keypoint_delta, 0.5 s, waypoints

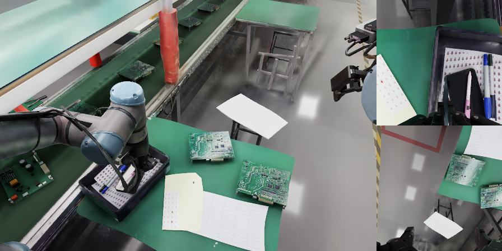R 367 335 432, 7 88 46, -99 1 12, 88. L -154 655 471, -4 100 2, -87 -5 50, 8. Camera 756, 0 70 72, 100 0 0

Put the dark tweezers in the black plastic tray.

L469561508505499500493499502
